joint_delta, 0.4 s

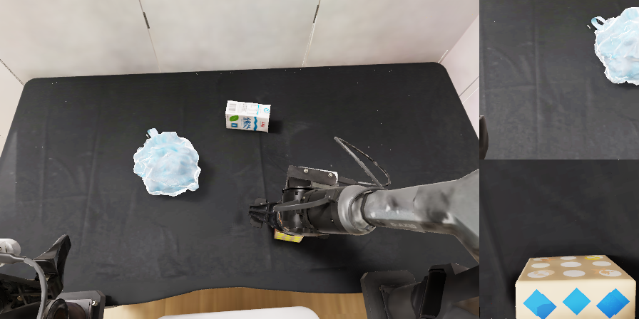R joints 60 99 -40 -28 37 96, 176 -109 43, 24 -8 -97, -25 -97 2, 99. L joints 2 1 -29 -5 70 3, 95 293 247, 79 -4 -61, -3 -100 2, 99. Camera -6 3 684, 45 -2 -89, -5 -100 0

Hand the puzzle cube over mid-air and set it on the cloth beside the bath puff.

R502500503492499511459
